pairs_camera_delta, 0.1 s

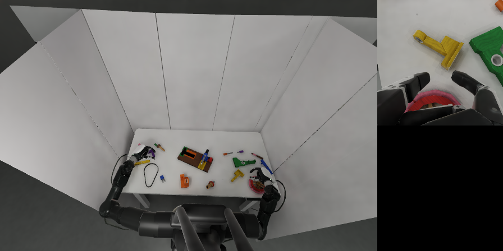R 451 359 1141, -56 35 75, 33 -74 59, 28, tips -8 125 177, -6 175 177, -9 119 109, -35 125 113, -59 129 105. L -262 217 1172, 70 41 58, 13 -88 47, 30, tips 8 123 181, 8 177 179, 12 121 112, 39 124 115, 64 129 106. Camera 1200, 1 -64 -77

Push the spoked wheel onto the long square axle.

R: position x=+34 y=+18 z=-6 rotation rx=-1.9 ry=+3.1 rz=+0.5 grip=+6 middle middle_x=+0 middle_y=+0 middle_z=+0 ring ring_x=+0 ring_y=+0 ring_z=+0 | L: position x=+0 y=+0 z=+0 rotation rx=+0.1 ry=+0.0 rz=+0.0 grip=+3 thumb thumb_x=+0 thumb_y=+0 thumb_z=+0 index index_x=+0 index_y=+0 index_z=+0
